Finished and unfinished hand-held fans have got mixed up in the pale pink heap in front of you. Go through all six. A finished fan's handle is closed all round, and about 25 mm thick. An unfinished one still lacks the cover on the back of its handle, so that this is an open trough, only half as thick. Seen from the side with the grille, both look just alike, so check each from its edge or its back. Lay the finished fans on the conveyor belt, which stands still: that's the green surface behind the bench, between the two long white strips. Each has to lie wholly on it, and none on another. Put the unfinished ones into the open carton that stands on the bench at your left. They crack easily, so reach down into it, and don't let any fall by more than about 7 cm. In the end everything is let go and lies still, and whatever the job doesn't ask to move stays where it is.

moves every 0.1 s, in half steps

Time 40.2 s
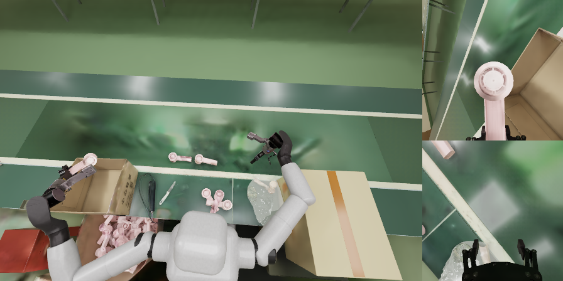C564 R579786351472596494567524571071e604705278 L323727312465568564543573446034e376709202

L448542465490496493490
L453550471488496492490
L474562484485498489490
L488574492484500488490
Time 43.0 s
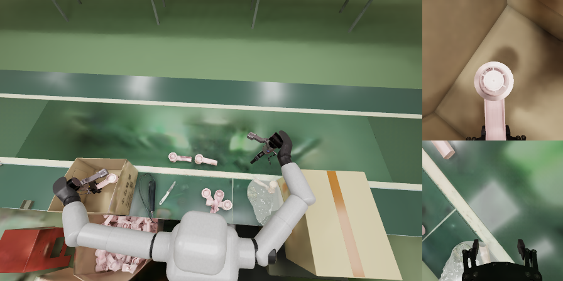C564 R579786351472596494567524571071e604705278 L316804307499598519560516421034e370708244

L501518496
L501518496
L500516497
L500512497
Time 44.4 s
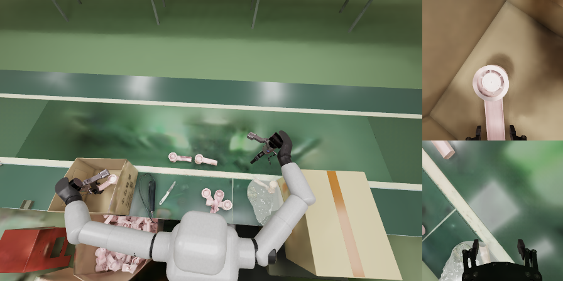C564 R579786351472596494567524571071e604705278 L316807307499598518560515421052e371709246

hold
L500464497
L501426496501500501500
L499398510512500505500
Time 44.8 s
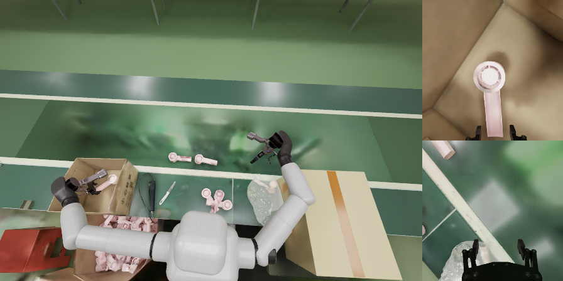C564 R579786351472596494567524571071e604705278 L316798305497599517559515421052e370707240

L501390517514500508500
L501386520516498512500
L501384523518498513500
L501384520518500513500
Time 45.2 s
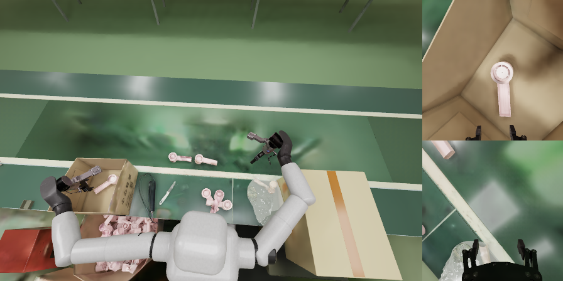C564 R579786351472596494567524571071e604705278 L315779307490597524559525423052e369705228

L499384518518500513500
L498386517518500513500e506482464
L498386517516500515500e506476470
L496390510512500516500
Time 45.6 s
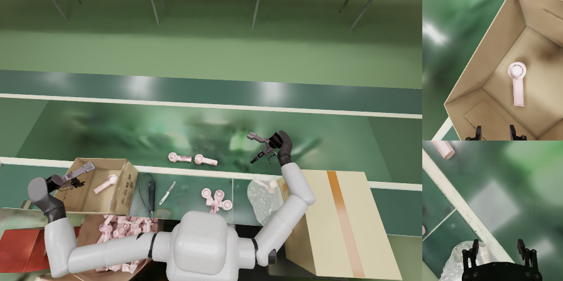C564 R579786351472596494567524571071e604705278 L314754310479591535555540427052e370702220

L498388511513500515500
L498386514515498514500
L498384514516498515500
L500428511510500509500e502480491
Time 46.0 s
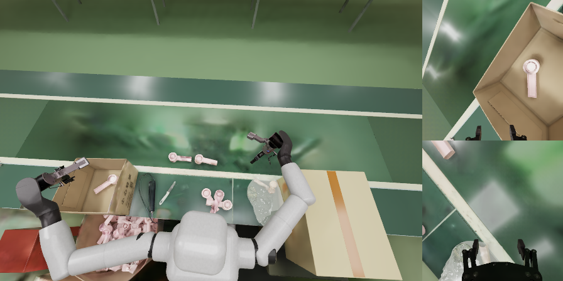C564 R579786351472596494567524571071e604705278 L314733312470585542551552432052e371701218

L500474506e504480493
L497502497
hold
hold
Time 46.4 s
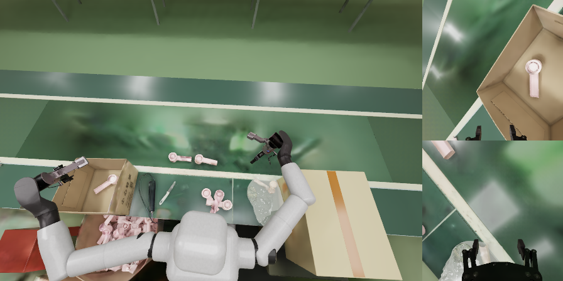C564 R579786351472596494567524571071e604705278 L314732313469585543551552432052e371699217

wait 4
L526498513506504497500
L554498527511506494500
L568500532511508494500
L568500532511508494500e506486481
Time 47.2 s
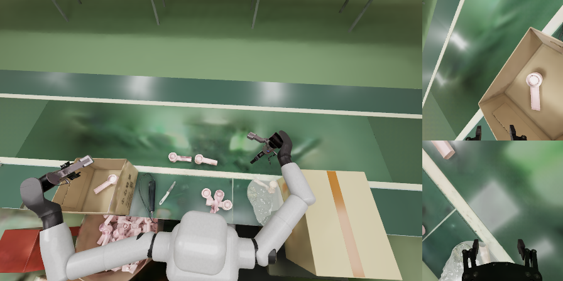C564 R579786351472596494567524571071e604705278 L322731317474583549550555434052e371699215

L566500531511508494500e506482481
L564502528510508495500
L566502531510508495500
L566502531508508494500
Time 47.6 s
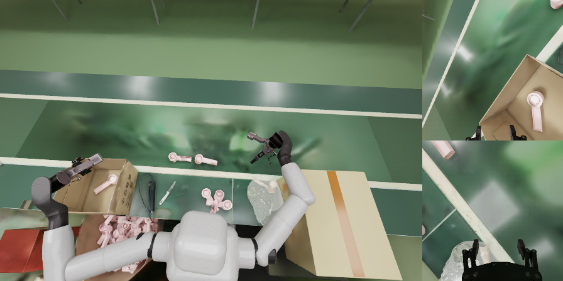C564 R579786351472596494567524571071e604705278 L335731324480580557550559436052e372697212

L568500532511510494500
L568500532511510494500
L568502530511510494500
L568502530511510494500
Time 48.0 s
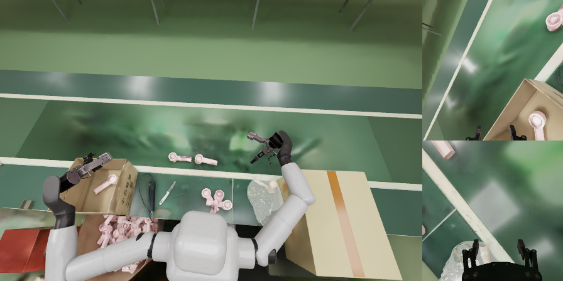C564 R579786351472596494567524571071e604705278 L349730331488575565548562438052e372699212

L569506528508512497500
L571506527507514498500
L573510524507516498500
L573512524507516498500
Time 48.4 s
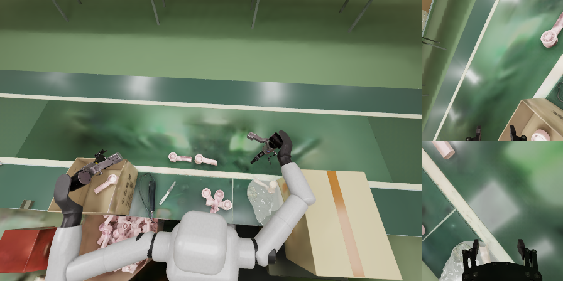C564 R579786351472596494567524571071e604705278 L362731336495571570544565438052e372700212

L573514521504518501500
L574514519504522504500
L576518518503524506500
L574522514503524506500
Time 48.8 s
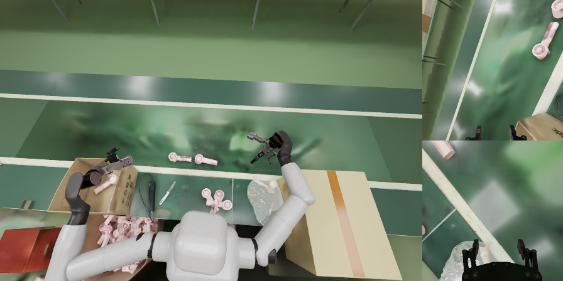C564 R579786351472596494567524571071e604705278 L378734341504568573532568434052e372700213

L574524511502526507500
L574526508500526508500
L575528507500528511500
L574530505499530513500
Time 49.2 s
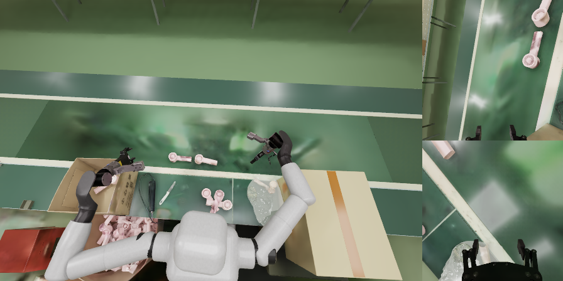C564 R579786351472596494567524571071e604705278 L390738342512568573517571431052e371700216

L574532502498530514500
L574534500498530514500
L573534497495532514500
L571534494495532514500
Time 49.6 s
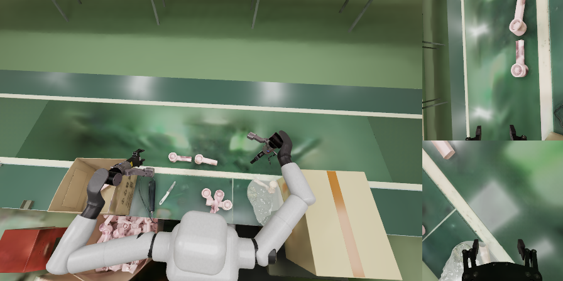C564 R579786351472596494567524571071e604705278 L406744342521571567492570429052e370701221

L572532493495534514500
L572534487495534514500
L571532484493532513500
L571532481492532512500
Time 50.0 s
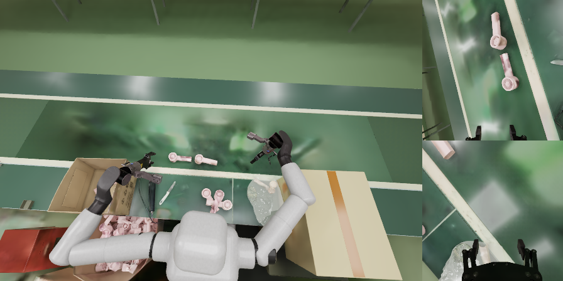C564 R579786351472596494567524571071e604705278 L418750340527575560472566430052e369702227

L570530480491534510500
L568530479489534512500
L565530476489532512500
L567530474488532510500
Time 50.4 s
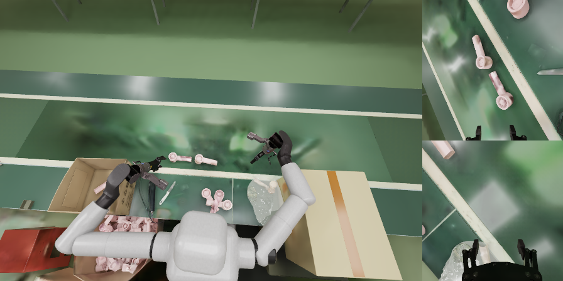C564 R579786351472596494567524571071e604705278 L433757335533583545449556435052e369704237

L565530470488532510500
L564528469486532509500
L562528465486532509500
L562528465485532508500
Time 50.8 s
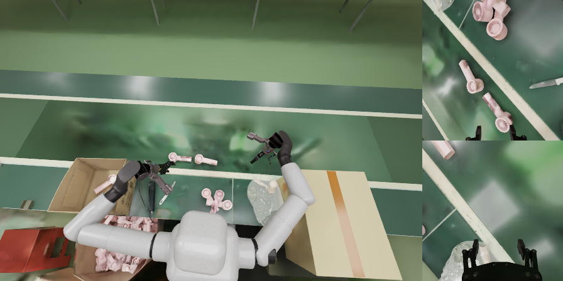C564 R579786351472596494567524571071e604705278 L445763328536589529432546444052e371708247

L562528462483532509500
L561528461482530508500
L559526459483530506500e523528561
L555528458482530508500e527526563
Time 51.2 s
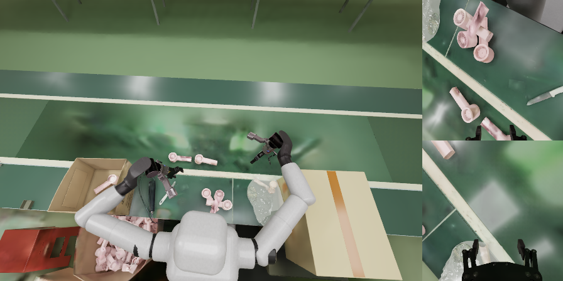C564 R579786351472596494567524571071e604705278 L455768321535593513420537453052e374711258

L557528455480530507500
L557526455482530508500
L556526456482530508500
L556526456482530508500
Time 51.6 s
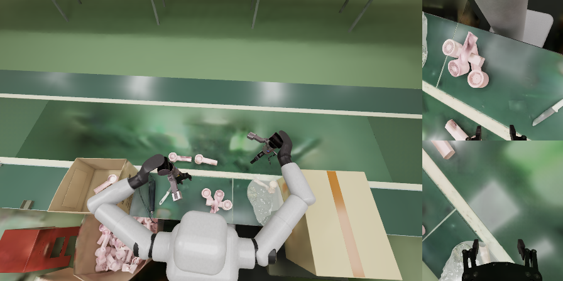C564 R579786351472596494567524571071e604705278 L466773312531595493410527466052e381714270

L553526459483530509500
L552526458481530509500
L552526458481530509500
L551526460483530509500
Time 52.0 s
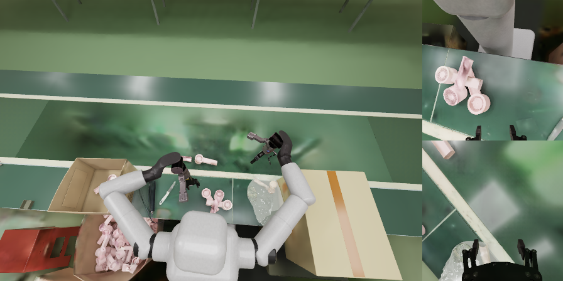C564 R579786351472596494567524571071e604705278 L478779302521594472403518485052e393709286

L549526458483530509500
L549526458483530509500e583476560
L551526460485528508500e587480556
L552526461485528508500
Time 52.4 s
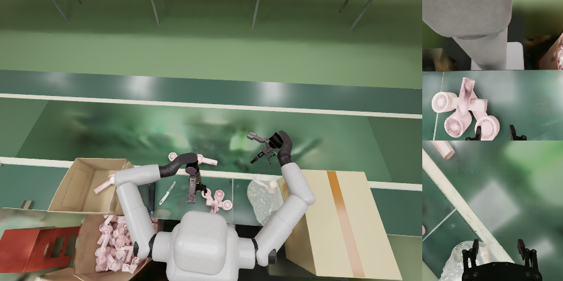C564 R579786351472596494567524571071e604705278 L489784293510590458401512503052e409706297

L554526462487528505500
L556526462489528503500
L552524464492524500500e585486526
L545520471494518500500e574476519
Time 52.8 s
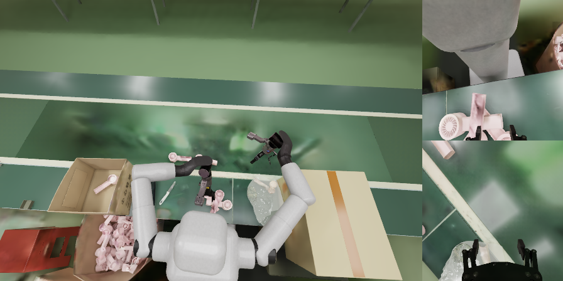C564 R579786351472596494567524571071e604705278 L500788286502587450403513519052e425707303

L532516483499514501500
L518510492500508500500
L517508491500508500500e534476504
L518508489499508499500e540468504
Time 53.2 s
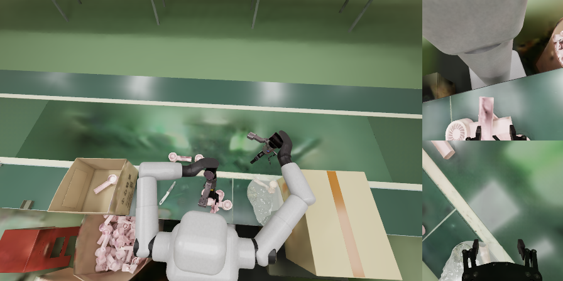C564 R579786351472596494567524571071e604705278 L505790283499586449404514525052e433704304

L514506494500508500500
L510506495501506501500
L511506494500506500500e533474500
L511506494e534468499
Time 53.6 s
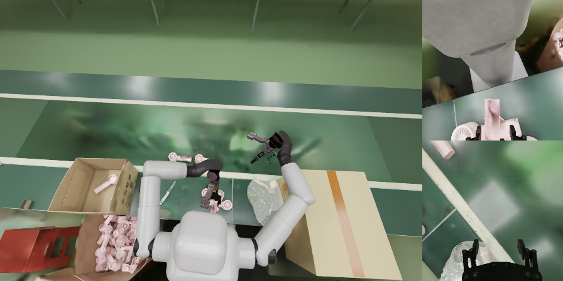C564 R579786351472596494567524571071e604705278 L508791281498585448405515528052e439701305

L507506498501506501500
L510506495
L506504497
Le513484498
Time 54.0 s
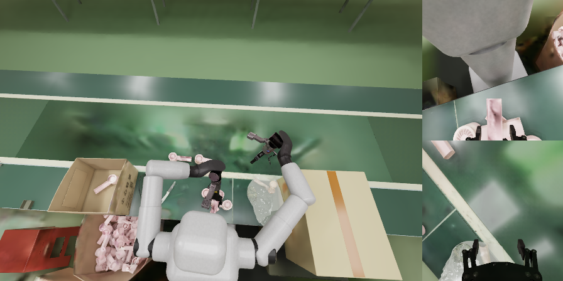C564 R579786351472596494567524571071e604705278 L510792281497585448406515530052e442699304

Le510484498
L497500503
hold
hold
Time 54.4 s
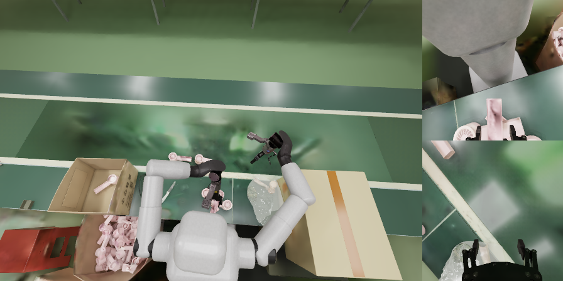C564 R579786351472596494567524571071e604705278 L510792281497586448406515530052e443697304

hold
hold
L498518490
L498532482
L496530480
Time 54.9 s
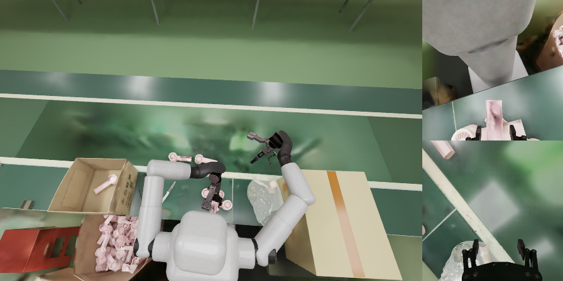C564 R579786351472596494567524571071e604705278 L509795279497586449406515530052e444699304

L498522482
L498520485
L498520485
L498516490
